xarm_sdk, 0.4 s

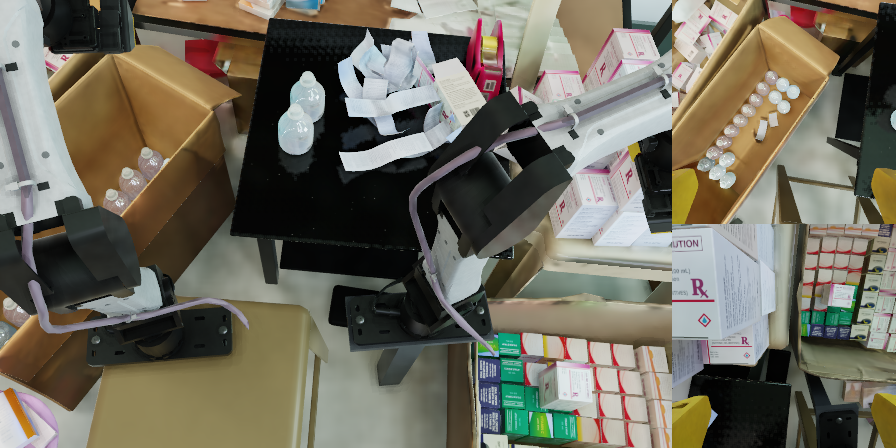R 86 -456 226, -2 -20 -98, -100 7 1, 86. L 279 231 320, 48 1 -88, 0 -100 -1, 94. Camera -248 -9 895, 42 -7 -91, -9 -100 4
right.set_servo_cartesian([86.0, -455.5, 225.8, 179.4, -11.4, -93.8])
right.set_gripper_position(775)
left.set_servo_cartesian([279.5, 231.4, 320.5, -179.5, -28.9, -0.1])
left.set_gripper_position(850)

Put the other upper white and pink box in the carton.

right.set_servo_cartesian([140.2, -460.0, 231.4, 177.9, -12.7, -96.0])
right.set_gripper_position(784)
left.set_servo_cartesian([279.5, 231.4, 320.6, -179.5, -28.9, -0.1])
